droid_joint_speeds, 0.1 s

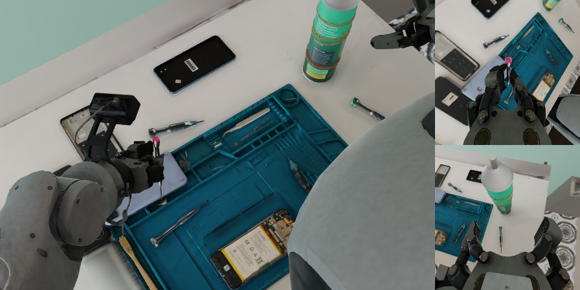R joints -108 -78 125 -133 -51 -28 63, 352 -352 198, 78 20 -59, 24 -97 0, 121. L joints 49 -37 -30 -104 21 -9 -35, 399 97 114, 30 -66 -69, -74 -62 28, 7. Camera 29 236 858, 39 -28 -88, -58 -82 0

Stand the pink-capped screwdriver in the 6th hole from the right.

[0.00, 0.00, 0.00, 0.00, 0.00, 0.00, 0.00, 0.00, -0.01, -0.16, 0.03, 0.11, 0.17, -0.10, 0.19, 1.00]
